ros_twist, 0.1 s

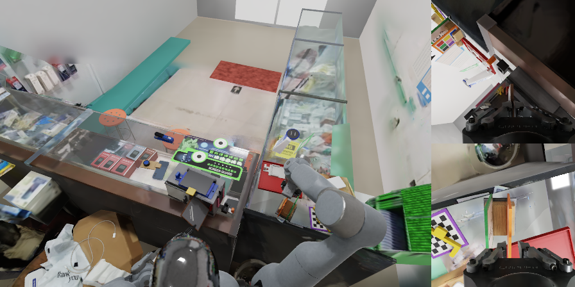R 434 -443 163, 19 -15 -97, 62 79 0, 19. L 339 18 82, 73 -65 -22, 34 62 -70, 5. Camera -105 -49 1154, 67 -5 -74, -6 -100 1

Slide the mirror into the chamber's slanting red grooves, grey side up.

right_twist: {linear: {x: 0.000, y: 0.000, z: 0.000}, angular: {x: 0.00, y: 0.00, z: 0.00}}
right_gripper: {position: 0.020}
left_twist: {linear: {x: 0.013, y: -0.016, z: -0.010}, angular: {x: 0.02, y: -0.08, z: 0.05}}
left_gripper: {position: 0.000}
